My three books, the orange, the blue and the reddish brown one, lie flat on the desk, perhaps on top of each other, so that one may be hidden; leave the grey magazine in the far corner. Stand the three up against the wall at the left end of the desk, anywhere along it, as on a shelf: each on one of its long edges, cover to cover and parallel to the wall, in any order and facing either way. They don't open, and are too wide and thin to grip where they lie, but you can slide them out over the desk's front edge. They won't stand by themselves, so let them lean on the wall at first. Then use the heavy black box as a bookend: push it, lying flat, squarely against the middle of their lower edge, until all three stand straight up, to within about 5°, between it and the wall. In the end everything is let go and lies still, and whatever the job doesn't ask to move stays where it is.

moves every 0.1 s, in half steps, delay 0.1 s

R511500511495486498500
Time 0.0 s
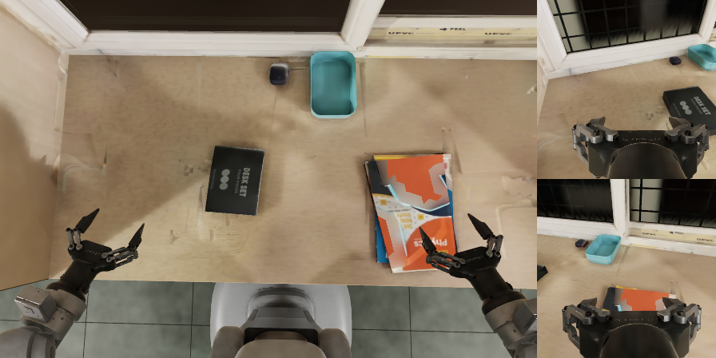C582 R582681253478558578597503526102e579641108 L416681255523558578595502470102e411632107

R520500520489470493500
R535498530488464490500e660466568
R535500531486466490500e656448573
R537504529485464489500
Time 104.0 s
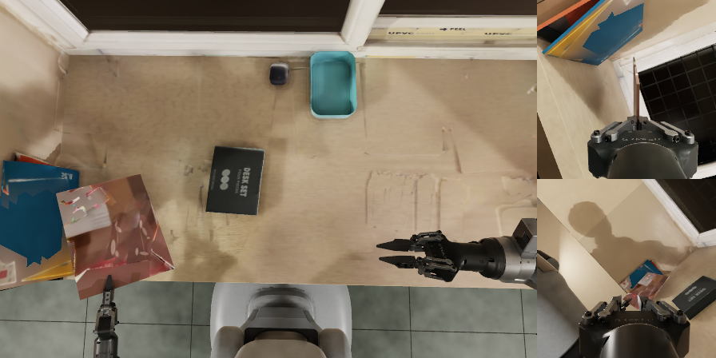C582 R543658237400500505504567574025e639607163 L398698221497508600537407509004e394609108

L441462518494510528497
L456470514496508523497
L457472512497510525497e487464505
L452472510493512533497e491458504
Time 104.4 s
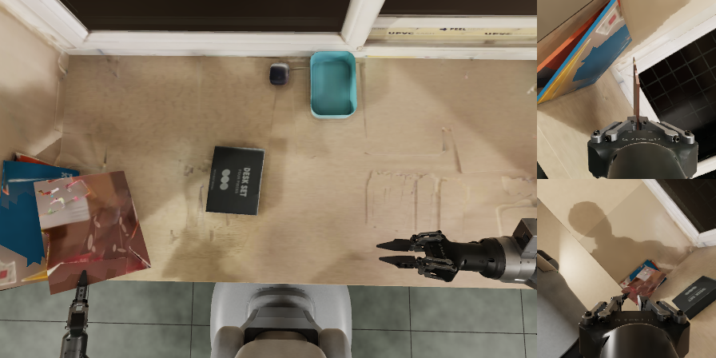C582 R543658237400500505504567574025e639607163 L388693223501512599551415510004e388600111

L445472512493512537497
L455476511495512536497
L464482505494512534497e506478493
L467488502494510534497e521488481
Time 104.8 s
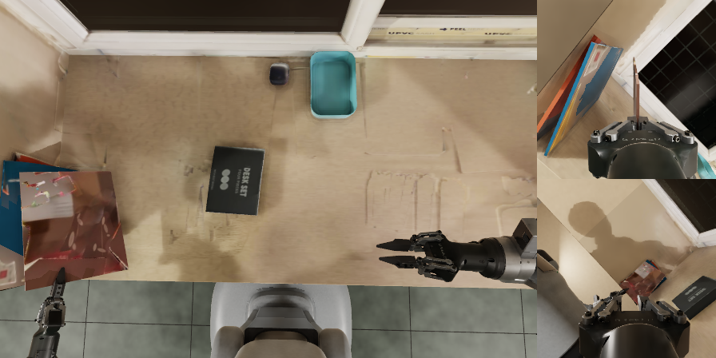C582 R543658237400500505504567574025e639607163 L378689226506519598572431509004e385593113

L466490500495508536497
L475492501495510538497
L480494499495510536497e526502477
L485496499495510536497e541514467
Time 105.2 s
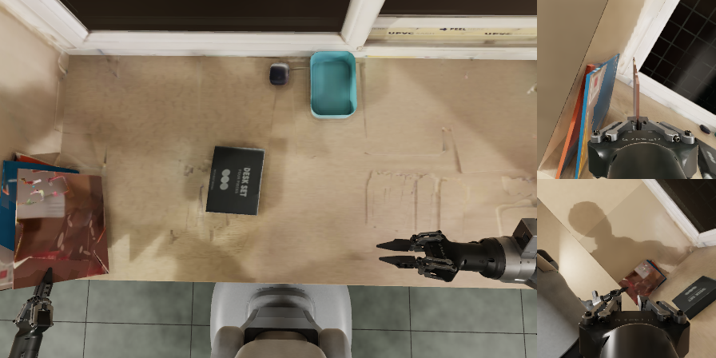C582 R543658237400500505504567574025e639607163 L372689225507527596590456506004e387590111

L477494500496508536497
L480494503496510536497
L478502500497510531497e529520480
L478504498497508525497e541538472
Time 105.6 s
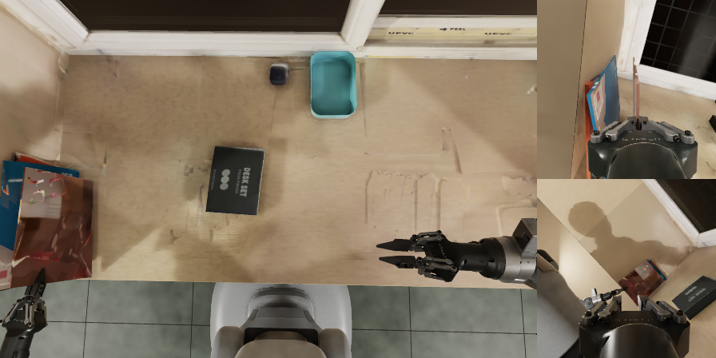C582 R543658237400500505504567574025e639607163 L368689225506532595597478501004e391590108

L474502499499502520497
L478502500500502511497
L487504501e521534488
L487504501e525538486
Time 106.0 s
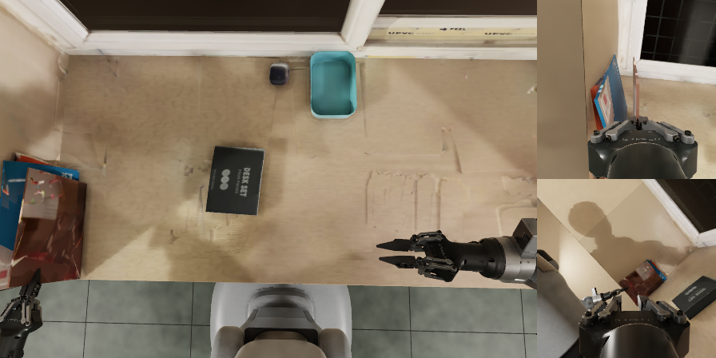C582 R543658237400500505504567574025e639607163 L364690225505534594599488499004e396596105

L487502499
L487504499
L489506500
L494504500e507516497
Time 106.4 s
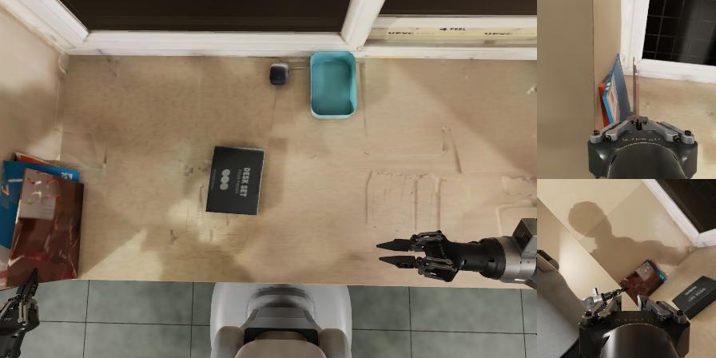C582 R543658237400500505504567574025e639607163 L361691225505534594599489499004e398600104

Le511514496
hold
hold
hold
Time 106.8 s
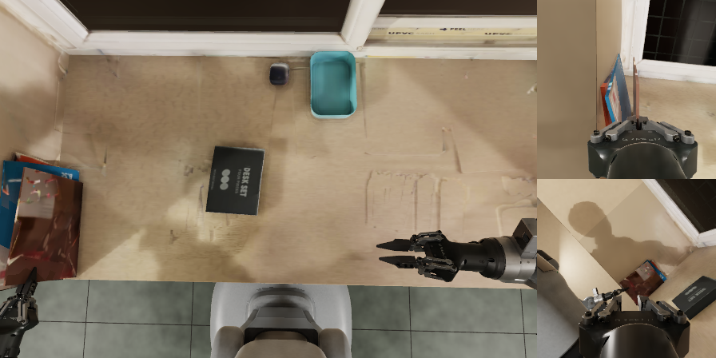C582 R543658237400500505504567574025e639607163 L361692225505533594599489499004e399602104

hold
L499500498499500503514
L499500498501500502512
L502500499500500500509
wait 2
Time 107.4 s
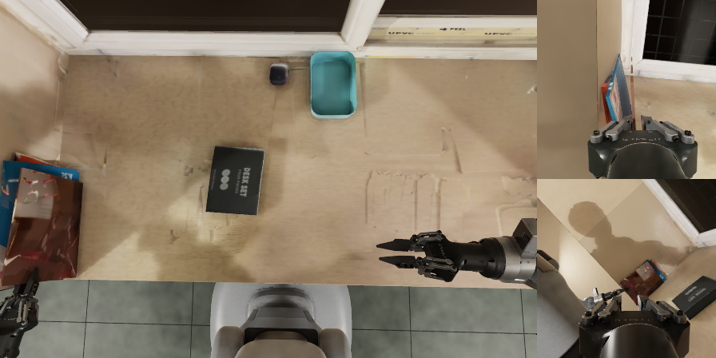C582 R543658237400500505504567574025e639607163 L360692225504534594599489499015e399602103

hold
hold
L501500480
L500498461
L496498439
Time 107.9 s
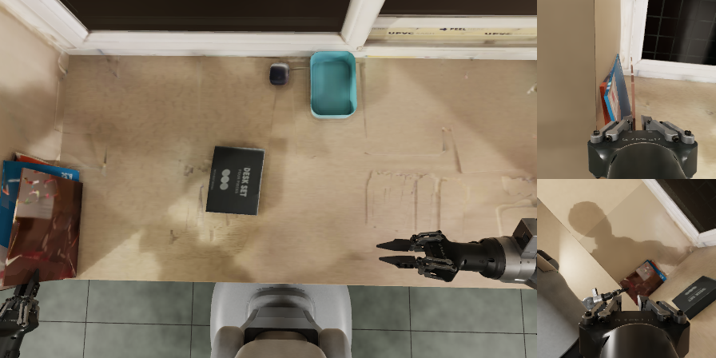C582 R543658237400500505504567574025e639607163 L361691223505533594599489498015e400602103

L493496436e543500477
L491496442e545508479
L492496469
L493496477
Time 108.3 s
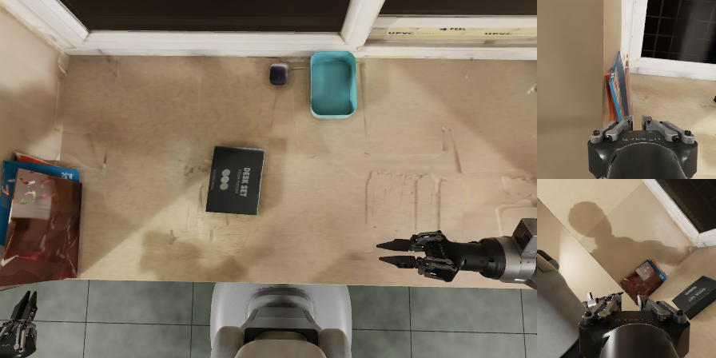C582 R543658237400500505504567574025e639607163 L361691211505534594599489499015e407601099

L496496474
L494498468e522506491
L495498476e522510491
L495498482
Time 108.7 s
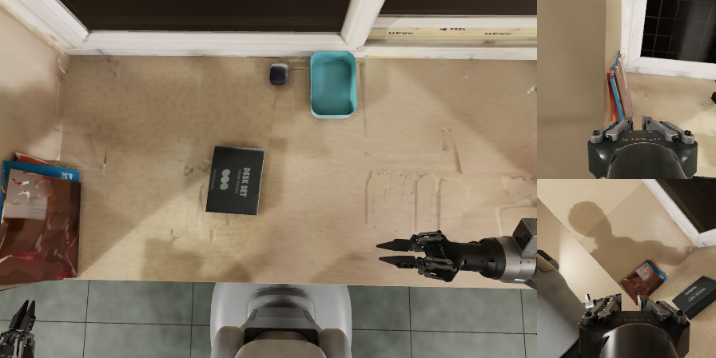C582 R543658237400500505504567574025e639607163 L361690206505534594599489499015e410601097

L495498487
L494498485
L494498485
L496498484
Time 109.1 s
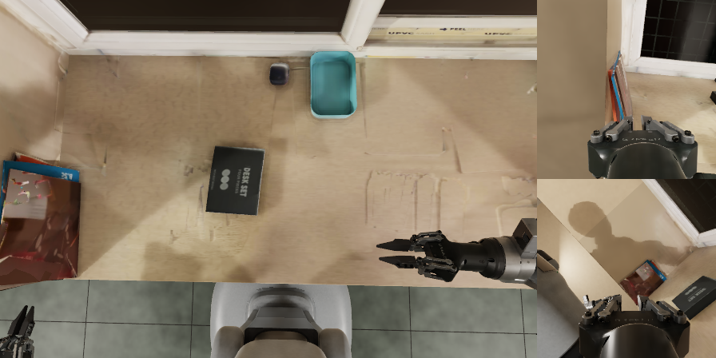C582 R543658237400500505504567574025e639607163 L361690204505534594599489499015e412601097

L495498487
L495498491
L497498497e507508497
L497498499e507508497
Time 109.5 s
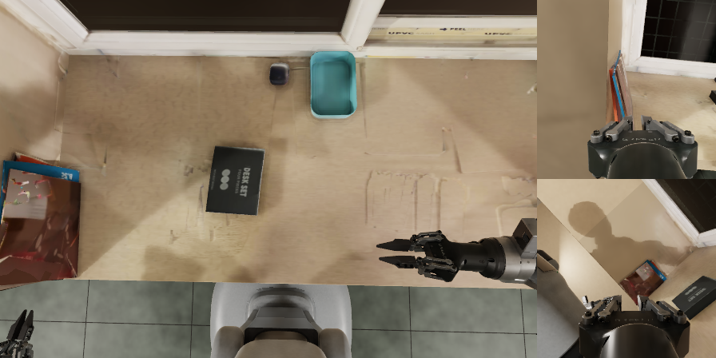C582 R543658237400500505504567574025e639607163 L361690202505534594599489499015e413601096

hold
hold
hold
L530496499494516496512
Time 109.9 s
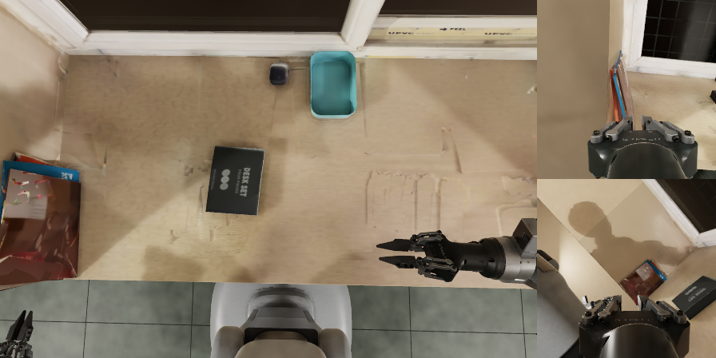C582 R543658237400500505504567574025e639607163 L360690202504534594599489499015e412600097

L559492499488530492512
L569488502486536492521
L571488501486536490515e476482509
L571488501486536490521e480492510
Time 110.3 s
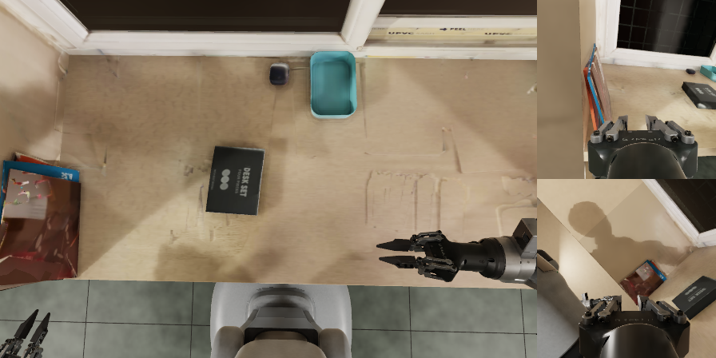C582 R543658237400500505504567574025e639607163 L372688202525540588596483480033e407596098

L569486502488536492515
L572488505486538492521
L574490502486538492514e468494517
L576490508487536494520e474506516
